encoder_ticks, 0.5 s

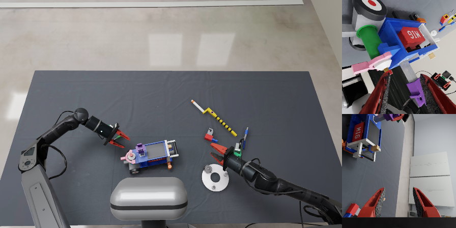R joints 26 91 -28 -66 -23 158, 353 -226 291, 65 68 -35, 39 10 91, 50. L joints -26 144 -105 -51 70 -52, 438 158 168, -34 -78 -52, 63 -60 49, 39. Camera 65 -30 1208, 45 -3 -89, -3 -100 2
2340,3087,1728,1302,1787,3840,50,1748,3688,856,1470,2850,1452,39

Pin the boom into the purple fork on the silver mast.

2340,3087,1728,1302,1787,3840,51,1730,3762,747,1546,2951,1587,39
